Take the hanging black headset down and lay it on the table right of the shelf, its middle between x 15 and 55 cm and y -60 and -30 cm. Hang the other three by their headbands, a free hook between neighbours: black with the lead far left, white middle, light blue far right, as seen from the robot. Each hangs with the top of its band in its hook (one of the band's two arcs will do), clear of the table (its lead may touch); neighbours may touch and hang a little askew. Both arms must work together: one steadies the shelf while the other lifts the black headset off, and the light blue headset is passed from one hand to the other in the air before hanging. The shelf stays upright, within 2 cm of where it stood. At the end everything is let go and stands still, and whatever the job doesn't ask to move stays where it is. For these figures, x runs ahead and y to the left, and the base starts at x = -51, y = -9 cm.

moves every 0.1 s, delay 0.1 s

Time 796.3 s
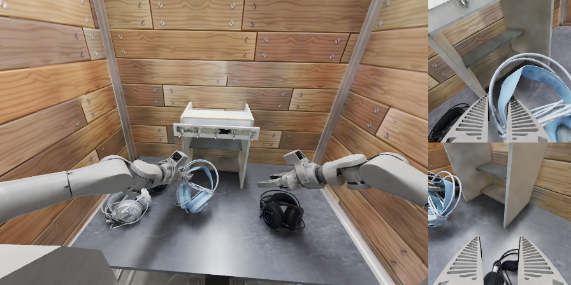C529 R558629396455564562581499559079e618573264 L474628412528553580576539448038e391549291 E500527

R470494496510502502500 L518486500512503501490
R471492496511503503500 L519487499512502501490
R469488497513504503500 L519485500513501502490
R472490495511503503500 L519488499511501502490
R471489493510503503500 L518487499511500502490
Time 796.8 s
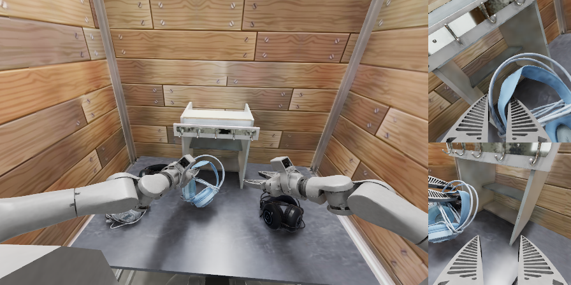C529 R543624395457549576584490554079e614581254 L482620413529534589572553456038e393554291 E500527

R470487494511504503500 L517486499513499502490
R472487494510504503500 L515489498511499502490
R478488495509504503500 L511492494509498501490
R482489496508504503500 L507492493508497501490
R485491497506503502500 L507495491506498501490
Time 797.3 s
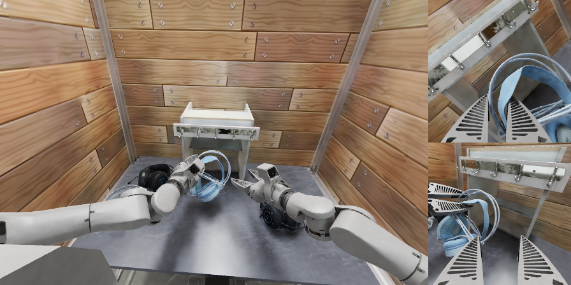C529 R530619393460534585587484547079e607588246 L488613413526516595571564470038e398561292 E500527

R488492498505502502500 L505496493505498501490
R491492499504502502500 L504497494504498501490
R495495500503502501500 L503500496
R496496500503501501500 L501500496502499500490e503510493
R496495500503501501500 L500499495502499501490e503512492
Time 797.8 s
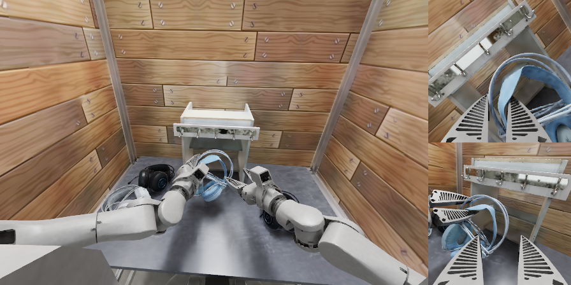C529 R524616391462526589589483543079e602591243 L490609411523508597571567478038e400566292 E500527

R497496499502502500500 L501504492501499501490
R496496499502502500500 L503502492502499500490
R495497499503502501500 L503497494503498500490
R498497500 L502500495
R501498501 L501501497
